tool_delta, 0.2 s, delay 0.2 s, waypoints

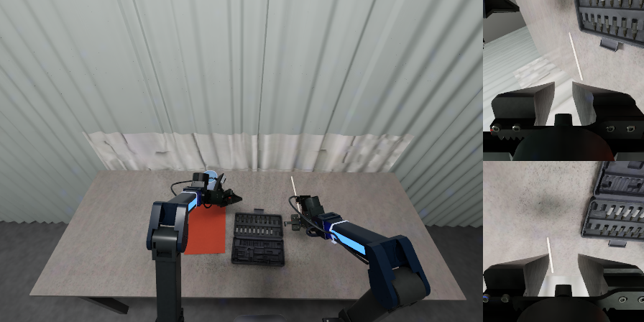R 248 852 429, -1 88 48, -100 1 -3, 39. L -11 817 512, 86 46 21, -50 82 28, 22. Camera 1016, 0 74 67, 100 0 0

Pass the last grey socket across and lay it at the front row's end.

done
